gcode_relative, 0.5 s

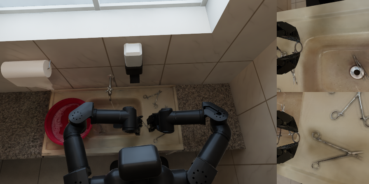R 328 -90 67, -2 22 -97, -99 -10 -1, 30. L 313 -18 71, -1 -13 -99, 100 -7 0, 32. Camera 70 -10 1346, 38 -2 -92, -8 -100 -1

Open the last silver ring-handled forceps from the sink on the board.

T1 G91 G1 X0.1 Y-2.2 Z-0.6 A-0.4 B0.0 C-0.2 S0.0
T2 G91 G1 X7.2 Y19.6 Z0.2 A-0.2 B0.3 C-14.2 S0.0
